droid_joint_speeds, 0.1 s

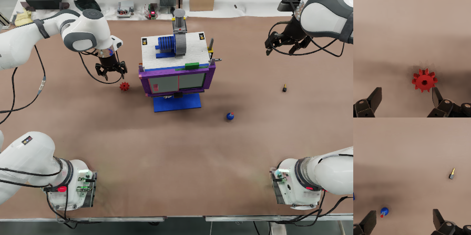R joints 19 -17 -2 -129 0 113 18, 445 -388 331, 0 0 -100, 1 -100 0, 86. L joints 52 75 -87 -118 74 91 -72, 486 353 94, -19 3 -98, 16 -99 -6, 78. Camera -51 23 935, 35 0 -94, 0 -100 -1

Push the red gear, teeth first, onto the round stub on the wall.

[0.00, 0.00, 0.00, 0.00, 0.00, 0.00, 0.00, 0.00, -0.05, 0.08, 0.04, 0.12, -0.01, 0.02, 0.00, 0.09]
